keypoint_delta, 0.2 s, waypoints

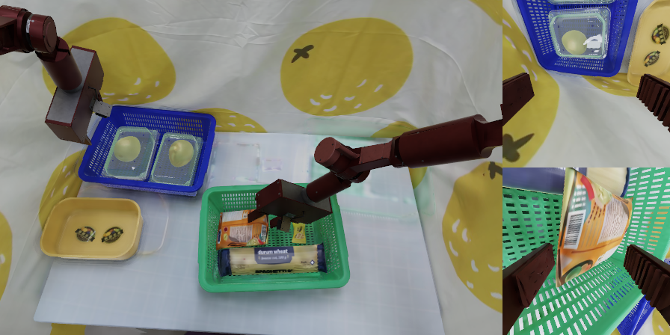R 30 801 329, -60 80 -3, -80 -60 -3, 64. L -359 592 480, -21 95 24, -12 21 -97, 92. Camera 890, 0 86 52, 100 0 0

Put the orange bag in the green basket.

R516495500501503499495497501 L500500500501499505498500496
